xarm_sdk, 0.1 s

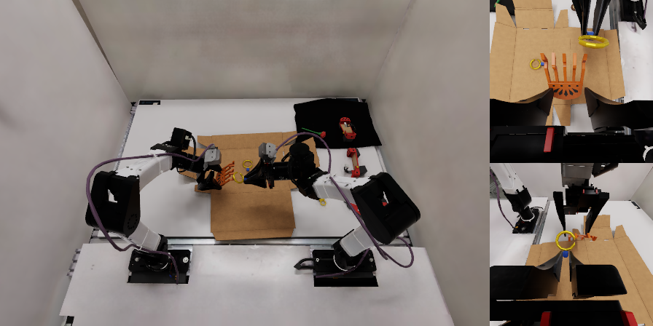R 231 11 170, 2 99 -13, 100 -2 -1, 10. L 270 108 119, 2 -87 -50, -100 -3 1, 69. Camera -209 2 946, 54 2 -84, 1 -100 -2
right.set_servo_cartesian([231.1, 10.7, 169.7, -174.3, -82.5, 82.9])
right.set_gripper_position(101)
left.set_servo_cartesian([269.6, 108.3, 119.1, 179.1, -60.0, -87.7])
left.set_gripper_position(683)

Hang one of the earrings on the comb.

right.set_servo_cartesian([227.6, 14.4, 177.3, -178.7, -83.6, 88.8])
right.set_gripper_position(0)
left.set_servo_cartesian([268.6, 105.6, 124.7, 180.1, -61.1, -89.5])
left.set_gripper_position(276)
